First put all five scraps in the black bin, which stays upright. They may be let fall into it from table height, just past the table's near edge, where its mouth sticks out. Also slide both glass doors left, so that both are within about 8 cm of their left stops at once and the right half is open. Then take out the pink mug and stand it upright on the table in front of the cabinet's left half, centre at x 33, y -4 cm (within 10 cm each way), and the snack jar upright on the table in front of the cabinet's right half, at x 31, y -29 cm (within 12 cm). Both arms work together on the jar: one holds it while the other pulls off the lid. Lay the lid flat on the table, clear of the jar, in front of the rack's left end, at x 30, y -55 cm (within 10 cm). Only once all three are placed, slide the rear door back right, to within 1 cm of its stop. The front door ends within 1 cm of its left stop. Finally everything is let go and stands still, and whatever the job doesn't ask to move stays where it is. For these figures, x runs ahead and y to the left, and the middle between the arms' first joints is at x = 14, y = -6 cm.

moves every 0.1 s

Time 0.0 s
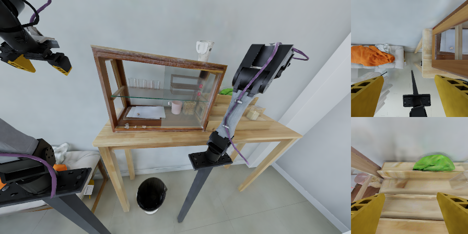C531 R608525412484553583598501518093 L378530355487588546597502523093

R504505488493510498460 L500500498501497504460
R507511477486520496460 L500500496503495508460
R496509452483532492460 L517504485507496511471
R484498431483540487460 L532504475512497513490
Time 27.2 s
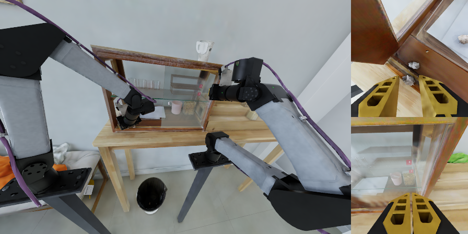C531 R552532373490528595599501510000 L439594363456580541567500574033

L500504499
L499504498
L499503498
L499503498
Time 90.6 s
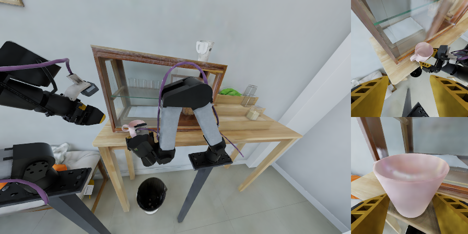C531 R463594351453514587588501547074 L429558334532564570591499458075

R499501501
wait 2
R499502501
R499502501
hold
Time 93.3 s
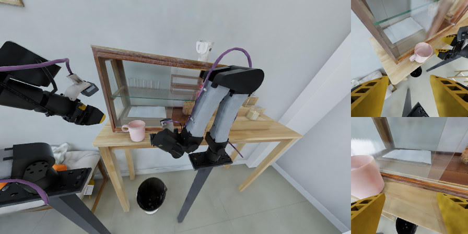C531 R496590358464526590593500537092 L429558334532564570591499458075

R580498546498528500500
R576497542499529499500
R564495535501527501500
R555493531502525503500
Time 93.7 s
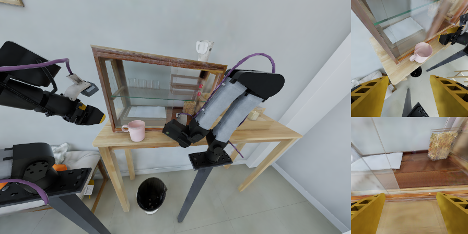C531 R515588371491529595600506507092 L429558334532564570591499458075

R542487532505523506500
R533480535507523509500
R526478539509520507500
R521476542509518505500
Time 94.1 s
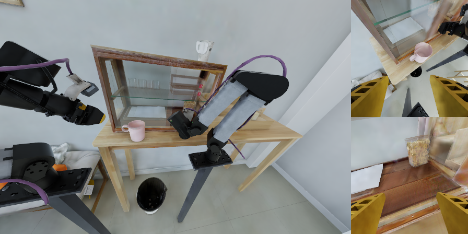C531 R527584383515525596597513481092 L429558334532564570591499458075

R516480540509512501500
R509483536507505498500
R501484534507499498500
R499485533507495498500
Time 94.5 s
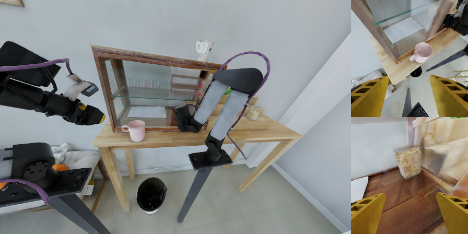C531 R532582394527520594595511471092 L429558334532564570591499458075

R500492533506493498500
R501497533505493497500
R502502529504493497500
R500503527503494498500
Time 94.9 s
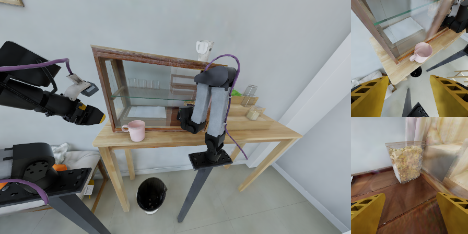C531 R537587404528520594596502471092 L429558334532564570591499458075

R498500520503495500500
R498499515502496501500
R496496508502497501500
R495495505502497501500
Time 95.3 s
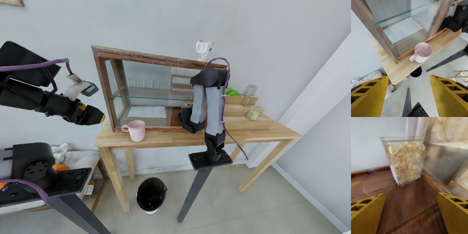C531 R538589408527520594596500473092 L429558334532564570591499458075

R494494503503497502500
R495495502503498502500
R496495502502498502500
R496495502502498502500
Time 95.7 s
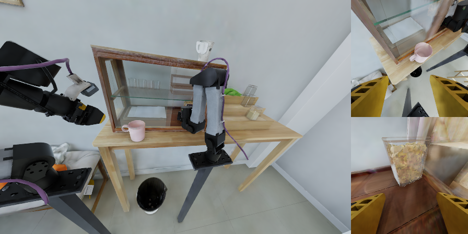C531 R538589408526520595596500474092 L429558334532564570591499458075

R497494502502499502500
R498494501
R499495501
R499496501
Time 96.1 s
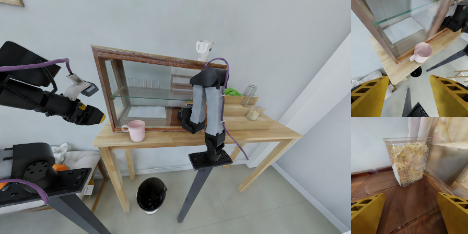C531 R537589409525520595597501474092 L429558334532564570591499458075

R499496501
R499496501
R499497500
hold
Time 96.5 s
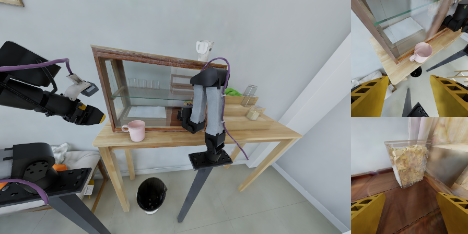C531 R537588409525519595597502474092 L429558334532564570591499458075

hold
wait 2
R505504504499504498494
R509507509498508496494
R506507520499513496488
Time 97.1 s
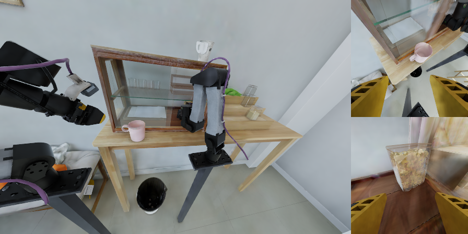C531 R536586412527516595596505472085 L429558334532564570591499458075

R507510526499518495488
R503514524498516495488
R502516519497513495488
R510518510495509495488
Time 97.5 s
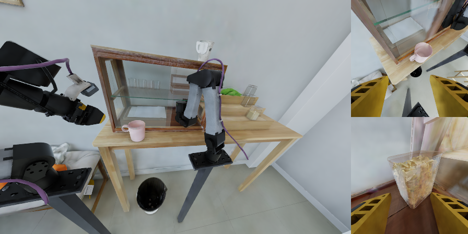C531 R533584421537511592592508462067 L429558334532564570591499458075

R516519505495507495491
R523520500494506495495
R525520499494505495500
R521517498495504495500
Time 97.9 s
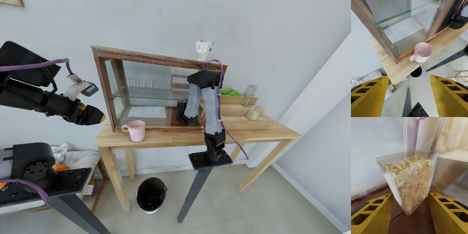C531 R538584423542511590590507458060 L429558334532564570591499458075

R519517496494503495500
R518517495494504495500
R517518494494504495500
R520519487493507495500
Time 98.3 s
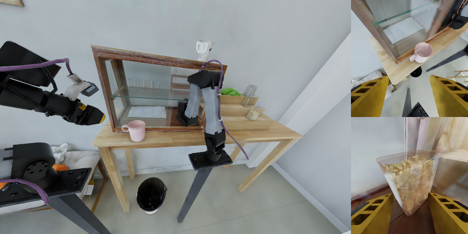C531 R538585423540511591591508459060 L429558334532564570591499458075

R524520481492509496500
R526520474492510496500
R528519469491512496500
R529517468491513495500
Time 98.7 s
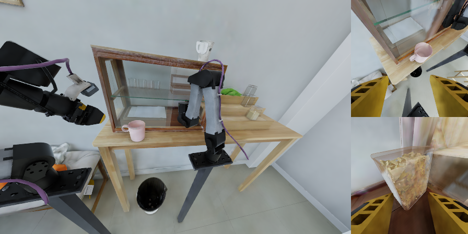C531 R539586420540513591591508459060 L429558334532564570591499458075

R530515468491513495500
R528514470492511495500
R527514471492510495500
R518514471491505495500
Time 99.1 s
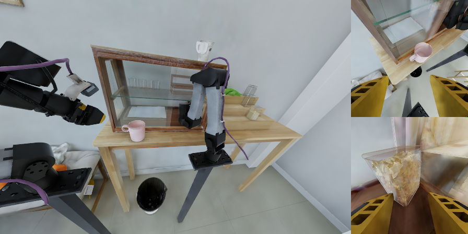C531 R542586414542516589590507456060 L429558334532564570591499458075

R508514470491500495500
R501512472492497495500
R496511477493496496500
R500510484495498497500
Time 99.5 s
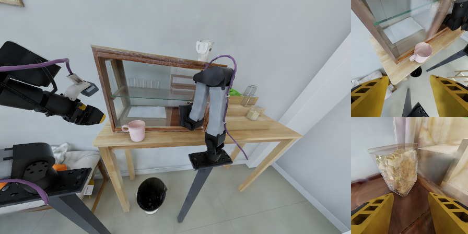C531 R540586408539519590591505460060 L429558334532564570591499458075

R505510488495500497500
R507511490495501496500
R507511491495502496500
R506510492495501496500
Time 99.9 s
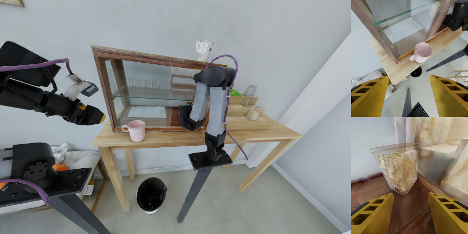C531 R540587408538519590592505460060 L429558334532564570591499458075

R506510492496501496500
R506508493496501497500
R504506495498502498500
R502504498
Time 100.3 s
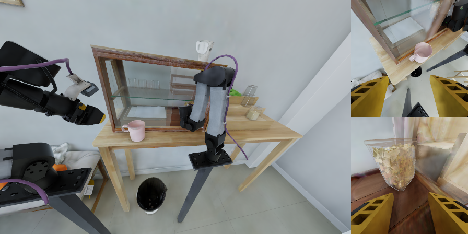C531 R542588406539521590591501460060 L429558334532564570591499458075

R501501499
hold
hold
hold
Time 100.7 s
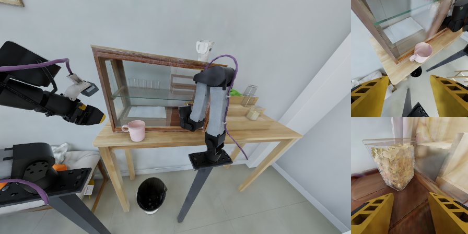C531 R542588405540521589591501459060 L429558334532564570591499458075

hold
R500501501500499500533
R500501501500499500533
R500501501500499500518
